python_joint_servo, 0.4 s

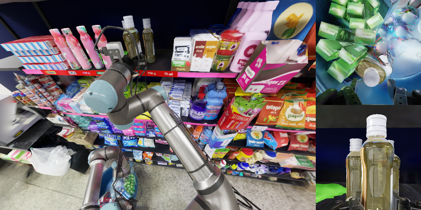R joints 134 -67 43 -156 -133 -180, 552 175 1612, 100 2 0, 2 -100 0, 52. L joints 117 12 90 -191 -90 3, 333 606 226, 0 0 -100, -41 91 0, 56. Camera 80 -16 1773, 69 16 -70, 15 -99 -8
right.servo_j([2.342, -1.170, 0.757, -2.724, -2.320, -3.135])
right.gripper.move(0.052)
left.servo_j([2.035, 0.206, 1.562, -3.338, -1.575, 0.047])
left.gripper.move(0.056)

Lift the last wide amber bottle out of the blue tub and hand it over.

right.servo_j([2.325, -1.144, 0.720, -2.712, -2.303, -3.135])
right.gripper.move(0.012)
left.servo_j([2.035, 0.265, 1.488, -3.321, -1.576, 0.047])
